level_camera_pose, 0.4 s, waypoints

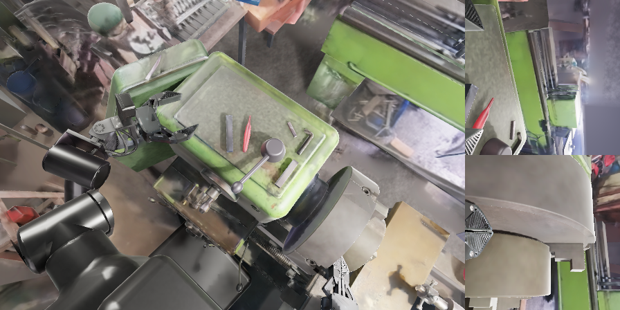R 326 841 -80, 27 47 84, 91 16 -38, 0. L -110 660 341, 85 28 45, 47 0 -88, 103. Camera 794, 0 96 30, 100 0 0
R582710230527547584591516462000 L472665335585528545547500412103

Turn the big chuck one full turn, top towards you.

R579719225527549583591515461000
